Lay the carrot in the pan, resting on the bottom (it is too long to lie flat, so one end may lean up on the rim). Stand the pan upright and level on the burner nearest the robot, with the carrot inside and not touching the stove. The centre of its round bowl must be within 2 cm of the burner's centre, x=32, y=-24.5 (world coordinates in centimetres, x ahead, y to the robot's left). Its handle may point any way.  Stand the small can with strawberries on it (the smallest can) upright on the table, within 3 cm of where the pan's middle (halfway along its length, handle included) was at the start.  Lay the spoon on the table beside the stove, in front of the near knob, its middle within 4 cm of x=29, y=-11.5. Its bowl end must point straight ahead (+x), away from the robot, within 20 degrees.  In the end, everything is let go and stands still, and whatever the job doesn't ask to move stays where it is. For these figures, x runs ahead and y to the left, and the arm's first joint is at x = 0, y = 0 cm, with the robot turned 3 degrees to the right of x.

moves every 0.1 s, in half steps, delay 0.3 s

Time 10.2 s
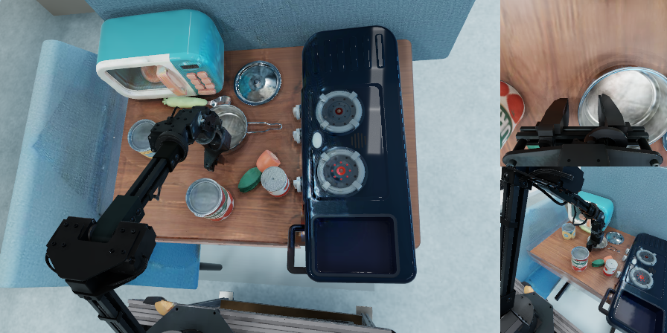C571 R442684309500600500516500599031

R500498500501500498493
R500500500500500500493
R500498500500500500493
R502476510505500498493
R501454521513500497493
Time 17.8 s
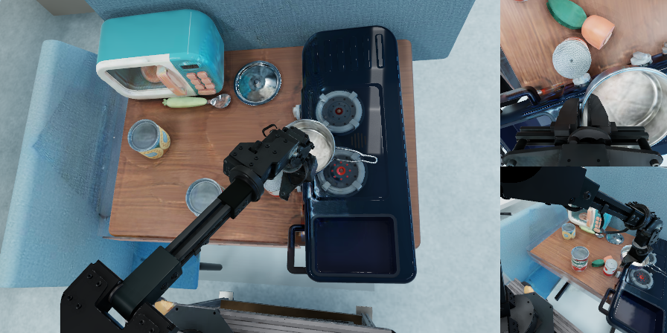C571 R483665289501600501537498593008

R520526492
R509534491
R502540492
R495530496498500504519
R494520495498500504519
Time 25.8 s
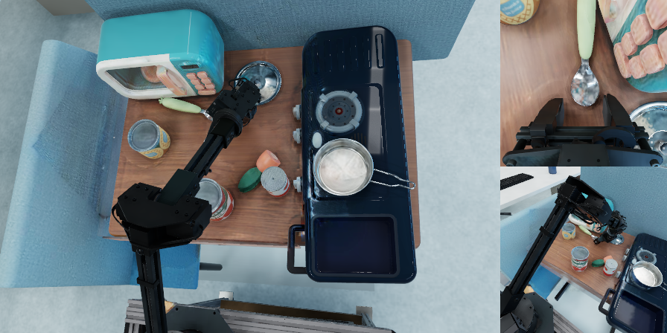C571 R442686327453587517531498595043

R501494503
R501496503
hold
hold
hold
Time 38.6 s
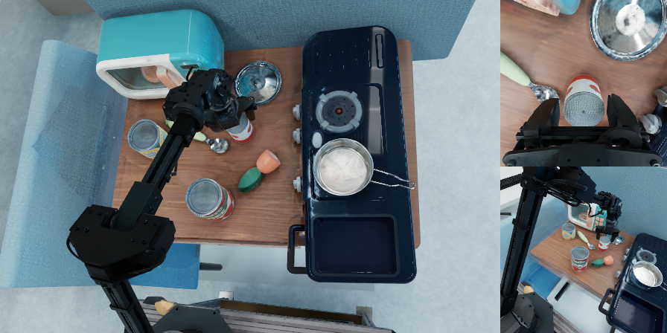C571 R451670320500600503596499527051

R526494446489420504500
R526502455494418504500
R527504467498418504500
R525508472503418504500
R525510472503418504500
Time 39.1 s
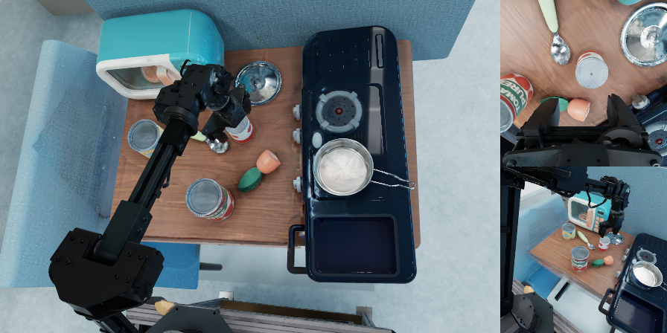C571 R454660312499600498558502581051

R526512470501418503500
R525512472503418504500
R523516471503422504500
R520518472502426505500
R519526480503448504500
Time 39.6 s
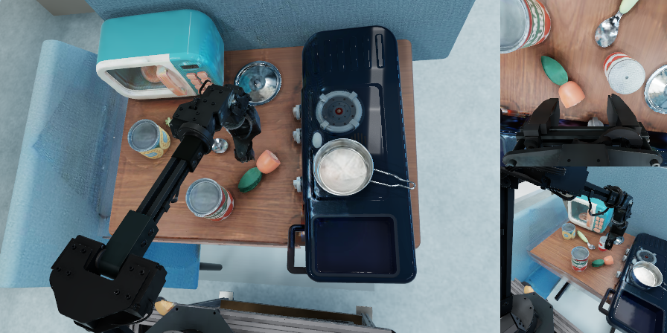C571 R460665306498600497482503598051

R519530489506468501500
R514532494504486500500
R507530495
R505520494
R504510493
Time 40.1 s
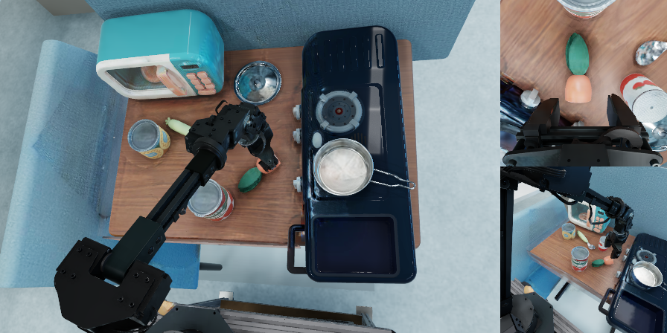C571 R464671303500600500437500577051

R504500497
R504500497
R504500497
R504500497
R504500497
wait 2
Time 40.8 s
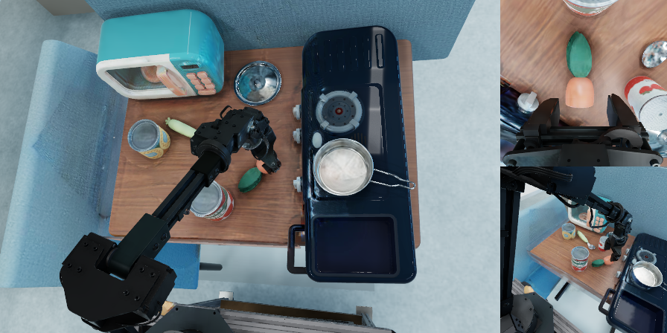C571 R465674302500600500436500577051

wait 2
R491516500499498502500
R483532498499496502500
R486546497
R489550499
R494542504
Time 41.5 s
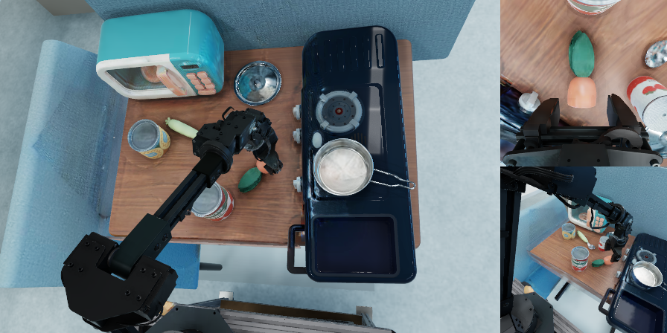C571 R465675302500600500436500577051

R494532504500500500500
R496516505502500501460
R494506504502500501460
R494502504502500501462
R494502504500500500464
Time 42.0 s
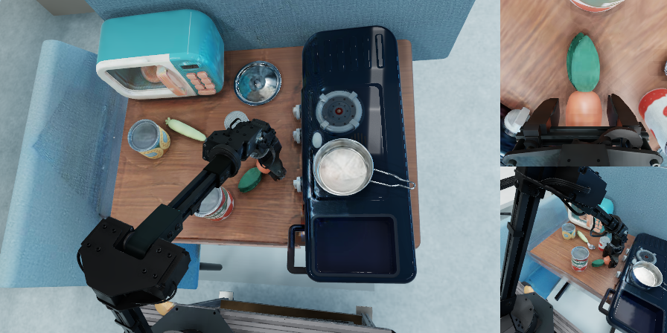C571 R465685301500600500436500577045

R495502502500500500464
R495502502500500500464
R501480512505500498490
R504462520511500496490
R511444519511502496490
R519432511511504496490
R510436503504504500490
R499450493496502503490
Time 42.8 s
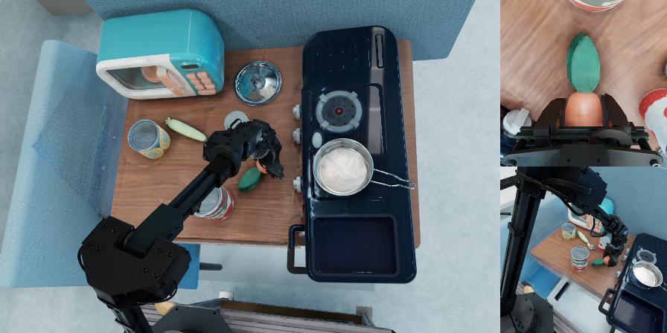C571 R465684302500600501436500577037

R498468495
R501480503
R503484504
R503486504
R503486504
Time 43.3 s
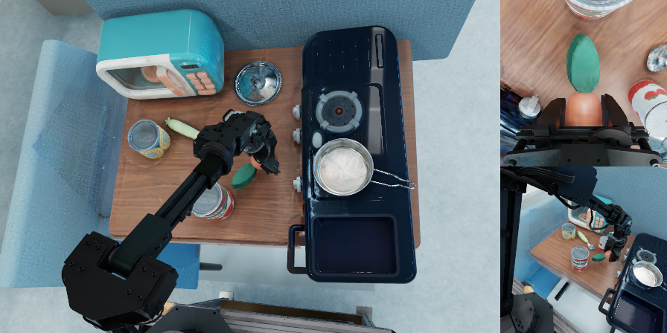C571 R464676301499600499436500577037

R502484505
R503488504
R501494503
hold
hold
R514494498498504504490
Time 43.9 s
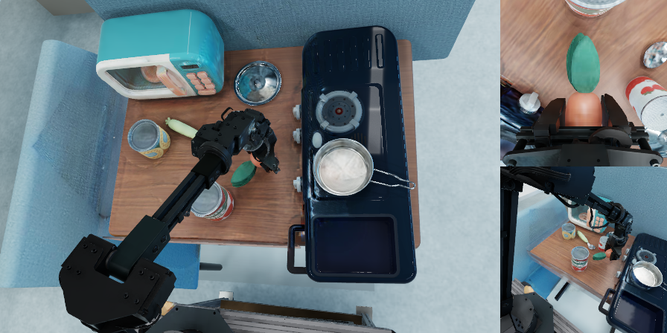C571 R465674302499600501436499577037

R527490495496506507490
R555472493496514518490
R578456491494524526490
R596458485489530530490
R601472476481532533490
R602488474479530534490
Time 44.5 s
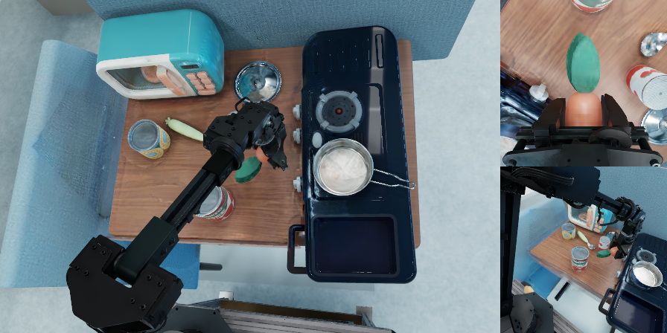C571 R470667302491600499441495580037

R602498474477530533490
R580514473478524527490
R559528475483516521490
R533538483486510515490
R520542487490506511490
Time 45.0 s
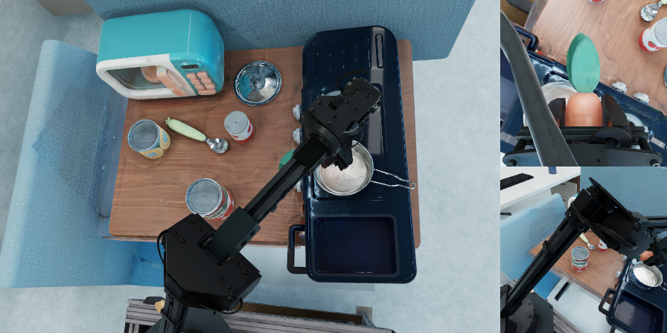C571 R492657297464593490461495592037

R508554488491502509490
R502562487492498507490
R502556492496500503490
R502546496
R502530496497500501514
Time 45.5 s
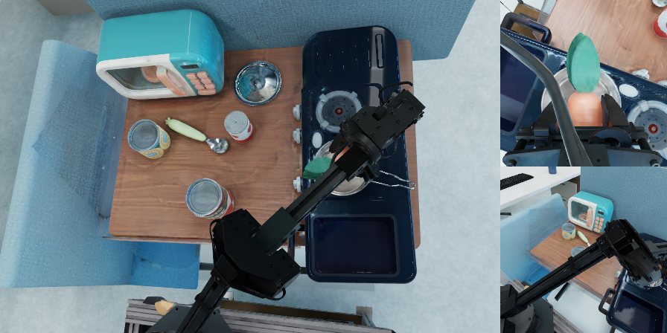C571 R499664294455588485467499594037

R502520496497500501510
R499516497497500501509
R499516497
R499514497
R500514496
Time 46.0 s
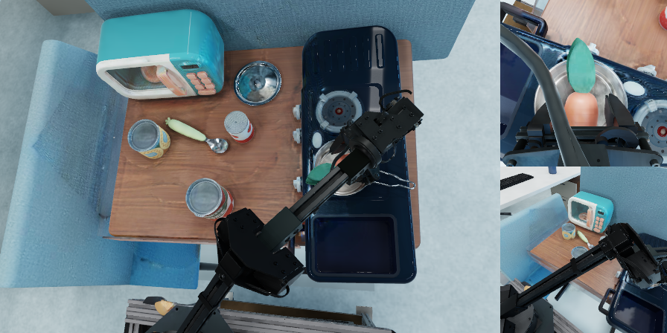C571 R499669294455588485467499594046

R500512496
R499508497
R500504500
hold
hold
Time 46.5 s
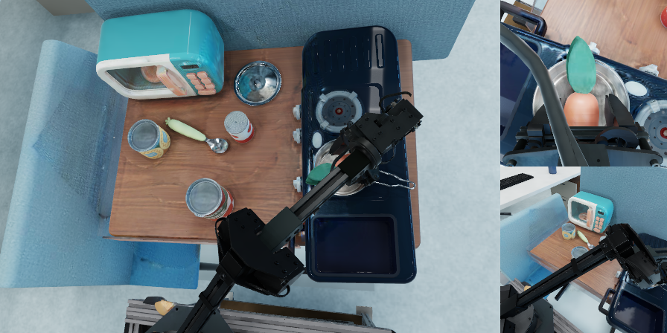C571 R499670294454588485468499595046

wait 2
R505472507505500494500
R513444515512504490500
R489408523509502491500
R465380525504502493500
R415408523493510492500
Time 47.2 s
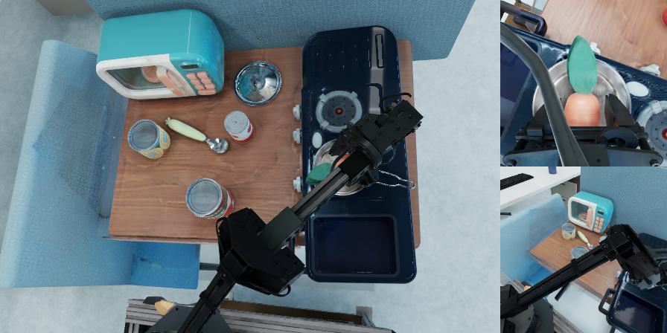C571 R500670294455588485467499595046

R378452518482518491500
R358490531485520486500
R364508545493522474500
R374514543494528471500
R379516538497530470500
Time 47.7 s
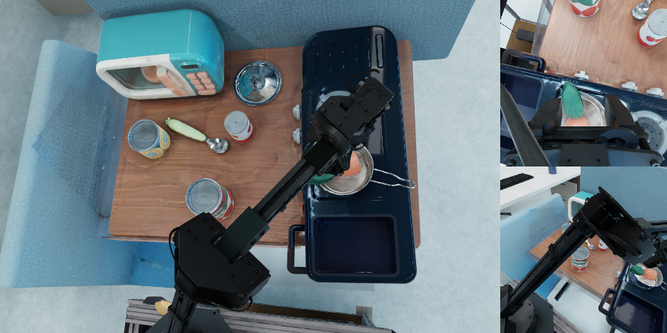C571 R487655296458590485482508598046

R380518539500530469500
R379518538500530469500
R379526543502528472500
R379534547507528472500
R381532548509524478500
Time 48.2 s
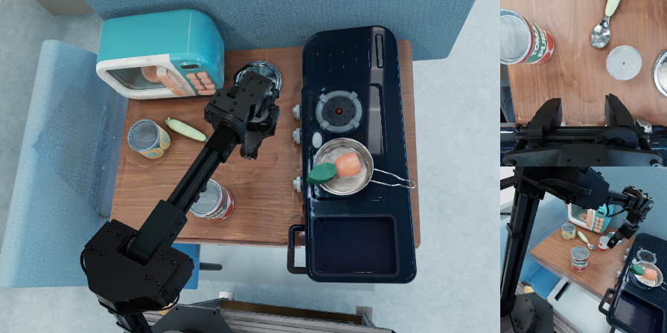C571 R459662306478597490518514597046

R382530545509520482500
R408530533507512486500
R431530522504504491500
R457528515
R472530511501502498500
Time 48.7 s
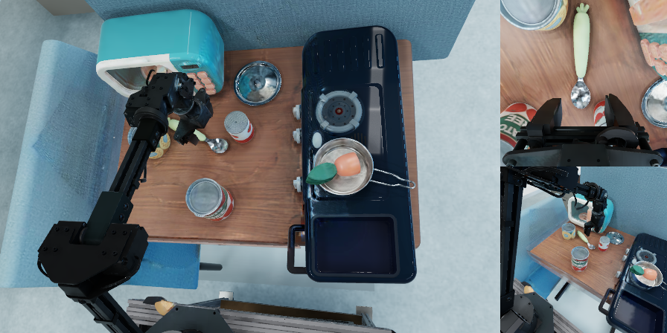C571 R434670317496600499546503589046

R484534501
R491538496
R493524496
R494510495
R495502497
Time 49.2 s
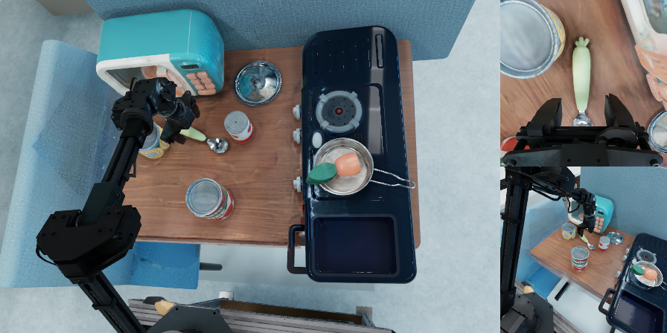C571 R427677320499600502548499588046

R494500499
R494498499
R494498499
R496498500
hold
